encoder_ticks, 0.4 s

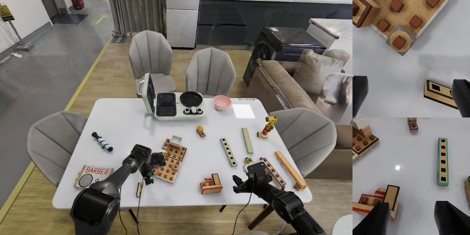R joints 17 44 -33 -3 34 4, 231 -217 201, 72 20 -67, 28 -96 1, 43. L joints -22 95 -63 2 54 55, 311 192 88, 13 2 -99, -96 -24 -13, 84. Camera -74 79 875, 69 -4 -73, -3 -100 2
2244,2547,1672,2013,2438,2095,43,1795,3134,1336,2076,2660,2679,84

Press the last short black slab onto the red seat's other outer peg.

2213,2531,1671,2067,2392,2032,44,1764,3114,1409,2133,2713,2749,84
